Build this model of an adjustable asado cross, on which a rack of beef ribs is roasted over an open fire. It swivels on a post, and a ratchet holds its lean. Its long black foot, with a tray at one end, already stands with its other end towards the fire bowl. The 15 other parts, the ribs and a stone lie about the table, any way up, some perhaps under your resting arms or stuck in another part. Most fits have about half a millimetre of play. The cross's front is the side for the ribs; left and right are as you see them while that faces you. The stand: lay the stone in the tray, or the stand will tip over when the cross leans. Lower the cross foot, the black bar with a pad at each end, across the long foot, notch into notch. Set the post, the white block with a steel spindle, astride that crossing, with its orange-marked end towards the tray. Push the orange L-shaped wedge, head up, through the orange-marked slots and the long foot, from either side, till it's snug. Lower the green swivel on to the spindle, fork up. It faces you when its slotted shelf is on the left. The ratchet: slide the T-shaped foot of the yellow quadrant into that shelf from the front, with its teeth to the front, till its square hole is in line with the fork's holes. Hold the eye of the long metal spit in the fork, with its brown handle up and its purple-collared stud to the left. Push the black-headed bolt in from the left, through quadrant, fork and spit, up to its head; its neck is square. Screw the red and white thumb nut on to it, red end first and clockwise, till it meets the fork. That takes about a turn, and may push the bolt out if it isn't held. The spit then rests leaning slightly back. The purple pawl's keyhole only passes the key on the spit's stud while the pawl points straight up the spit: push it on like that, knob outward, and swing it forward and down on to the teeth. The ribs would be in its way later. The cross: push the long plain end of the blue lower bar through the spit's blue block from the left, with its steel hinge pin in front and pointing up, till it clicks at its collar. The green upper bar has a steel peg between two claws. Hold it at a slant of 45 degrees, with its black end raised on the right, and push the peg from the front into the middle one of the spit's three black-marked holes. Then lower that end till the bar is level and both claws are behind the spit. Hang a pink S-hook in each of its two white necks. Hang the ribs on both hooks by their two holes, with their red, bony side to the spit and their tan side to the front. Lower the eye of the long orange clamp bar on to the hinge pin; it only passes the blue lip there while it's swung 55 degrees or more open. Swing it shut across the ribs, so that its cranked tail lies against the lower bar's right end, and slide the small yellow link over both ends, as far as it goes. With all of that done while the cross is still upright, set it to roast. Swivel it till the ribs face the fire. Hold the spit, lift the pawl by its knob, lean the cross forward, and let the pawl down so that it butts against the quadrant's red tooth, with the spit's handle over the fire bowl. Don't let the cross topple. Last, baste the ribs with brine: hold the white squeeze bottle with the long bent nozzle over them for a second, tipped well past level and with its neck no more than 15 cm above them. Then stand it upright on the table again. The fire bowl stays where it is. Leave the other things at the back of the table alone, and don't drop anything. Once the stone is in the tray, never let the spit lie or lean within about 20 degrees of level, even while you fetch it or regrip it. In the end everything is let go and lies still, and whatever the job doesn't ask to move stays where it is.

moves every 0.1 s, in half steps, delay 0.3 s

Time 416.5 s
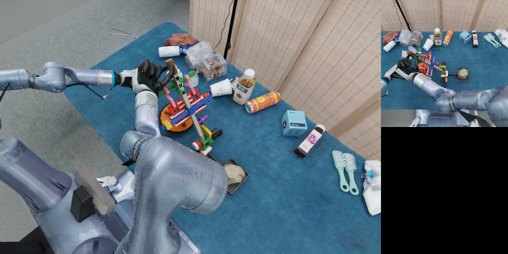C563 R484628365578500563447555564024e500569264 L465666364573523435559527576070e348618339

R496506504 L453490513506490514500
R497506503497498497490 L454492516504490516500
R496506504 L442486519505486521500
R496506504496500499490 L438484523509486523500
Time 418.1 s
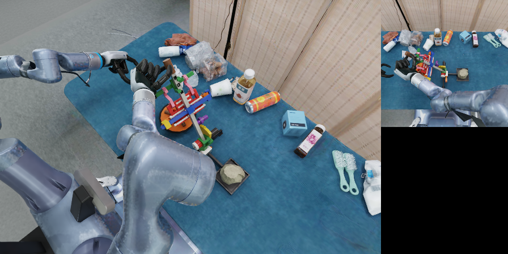C563 R483630367577500563449559562024e496569266 L447668389570565469520523595072e353612346

L551532542513500501500
L537522525508502500500
L536522526507500498500
L541528538510498501500
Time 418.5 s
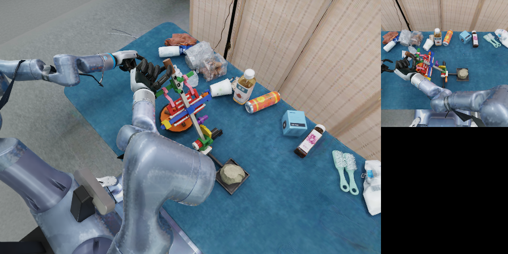C563 R482630367577500563449559562024e496569266 L454673396570567475519517597072e361618349

L551532539511500500500
L537520525507502498500
L536522526507500501500
L540526536510500501500
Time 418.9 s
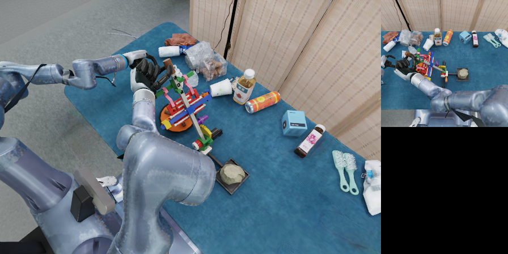C563 R483630367577501563449559562024e496569266 L462679403570569479518511598072e370624350

L546526531510502498500
L534522525508500500500
L521512512
L520512505
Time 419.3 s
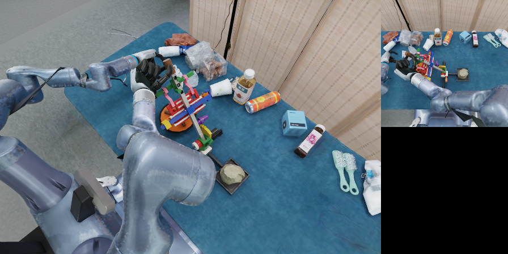C563 R483630367577501563449559562024e496569266 L470684410570570483518505598072e379628350

L518514507
L518514504503502500500
L517512503
L514512503
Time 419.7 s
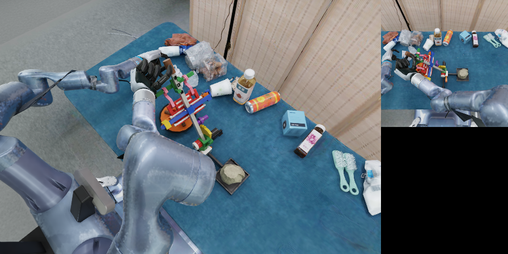C563 R483630367577501563449559562024e496569266 L474687413569570486518502598072e385631350

L513510501
L511508503
L511508503503500500500
L511506503
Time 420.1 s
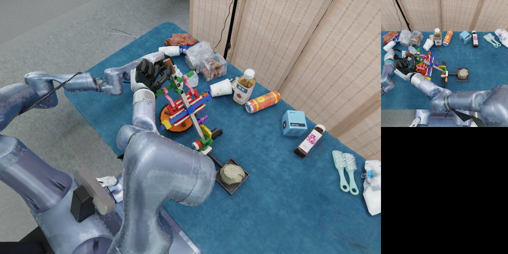C563 R483630367577501563449559562024e496569266 L477690413569571486519501598072e388632349

L506502500
hold
hold
hold
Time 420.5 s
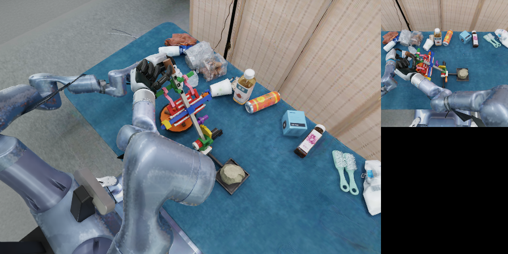C563 R483630367577501563449559562024e496569266 L479692413569571486519500598072e391633348

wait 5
R500500500499500499514 L508508497
R500500500499500499513 L517518494
R500500500499500499511 L524522490
L527522490
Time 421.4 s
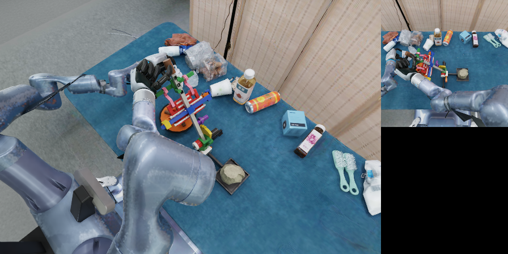C563 R483631367577501563449559562024e496569266 L479692414569571487519500598072e391633348

R500500497501500499522 L520514497500500500476
R500498494501500499522 L513506501500500500476
R487500485500500500514 L506500503500500500460
R477502478499500501506 L503500500500502500460
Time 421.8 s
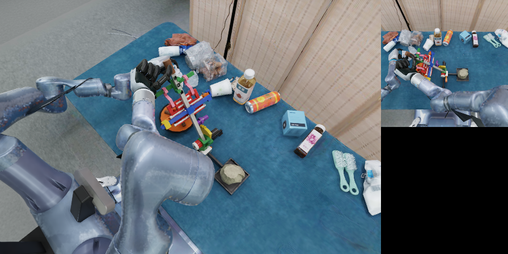C563 R483630367577500563449559562029e496568266 L483696413569571487518500598070e395635347

R476502479 L503500497500502500460
R480500483 L501500499500500500460
R484500487 L500500500500500500460
R486500489
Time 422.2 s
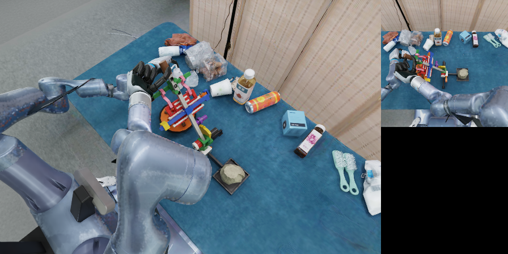C563 R480630364577501563449559562044e495567266 L484696413569571487518500598049e397635347

R487502487
R486502489
R487502490
R489502492
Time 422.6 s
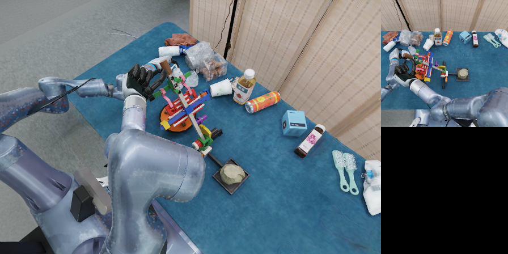C563 R477630362578500563449559562044e493566267 L484696413569571487518500598049e397635347

R491504494
R494504497
R497504497
R497504497
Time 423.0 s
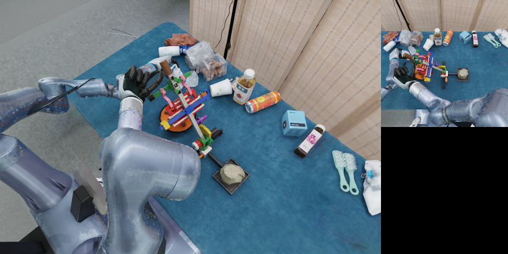C563 R475630360578500563449559563044e491565267 L484696413570571487518500598049e397635347

R497504497
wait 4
R514504480504504513512 L501470499500502500490
R529508461509508525512 L500440497501504501490
R528508469507508521508 L499450501
R528504469507508521505 L497454497504512504490
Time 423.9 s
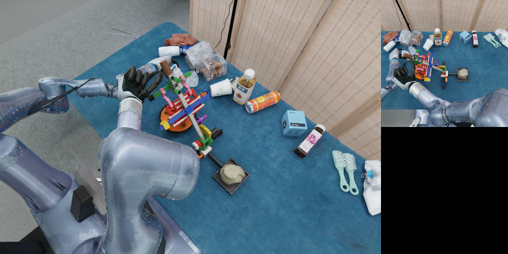C563 R475630359578501563448558563046e492566267 L484695413569571487519500598049e396634347

R531506460509508528505 L498442487507524510490
R528508469507506521505 L501446493509520506490
R531504466509508523500 L501452490509522506490
R535510453510510532500 L500448483511530511490
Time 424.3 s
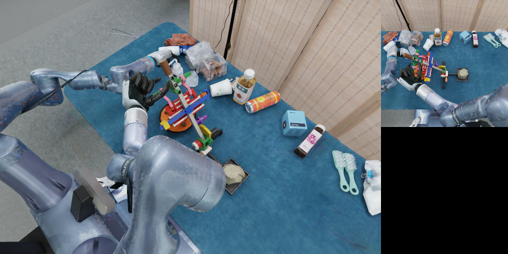C563 R480632352580512559443545568053e501570264 L484685412566573483527498596049e392629351

R543514444510512535500 L504436484514534511490
R545514446510512535500 L503440483513536513490
R543516444512512537500 L505448483513536513490e483416523
R545518443512512537500 L508450483514534511490
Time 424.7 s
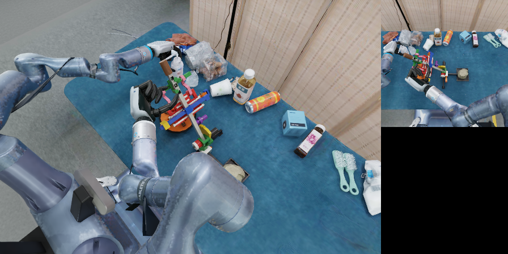C563 R486634343580524556439529574054e511577259 L485673409557579478545493589049e386619356

R546520441510512535500 L510456479516536513490
R546520441510512535500 L511458477516536513490
R529514464506508520500 L508474486509520506490
R529514464506508520500 L504472484507520507490
